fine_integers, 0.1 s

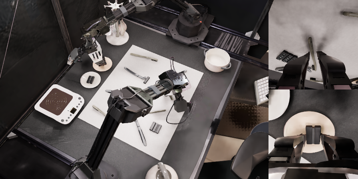R 293 -57 16, -12 -15 -98, 76 -65 1, 27. L -73 -54 20, 27 -28 -92, 71 70 0, 14. Camera -244 589 989, 27 -49 -83, -88 -48 0
29343,-5750,1576,27632,12762,-2669,2684,-7290,-5350,2027,10717,25531,-2159,1384

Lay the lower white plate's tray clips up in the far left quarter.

29044,-5596,1678,27684,12812,-2690,0,-7396,-5444,2289,10722,25516,-2257,1508
